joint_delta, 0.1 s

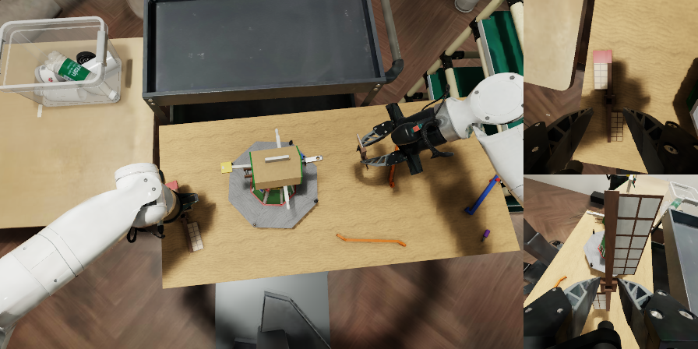R joints 3 -45 -16 -52 48 -17 83, 504 -217 225, -9 63 -77, 96 26 10, 24. L joints -5 -40 33 -93 -163 28 57, 409 241 71, 0 0 -100, 26 -97 0, 44. Camera 308 22 861, 24 -1 -97, -4 -100 0

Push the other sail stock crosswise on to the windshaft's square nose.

R510499488472560561485476 L500500500500500500500501
